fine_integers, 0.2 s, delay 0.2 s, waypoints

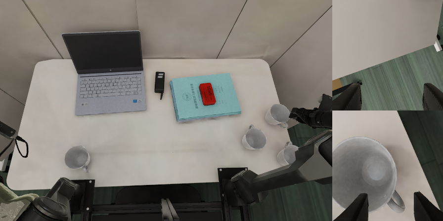R 260 -587 126, 38 7 -92, -35 -91 -21, 38. L 171 564 240, 41 63 -66, -36 -55 -75, 54. Camera -8 1 864, 38 -6 -92, -4 -100 5
26046,-58682,12583,-28819,5908,-5539,3794,17064,56363,24031,-22098,6609,-2976,5353

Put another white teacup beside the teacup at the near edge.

25933,-58396,11868,-28637,5975,-5321,3862,17044,56316,24082,-22049,6584,-2936,5380
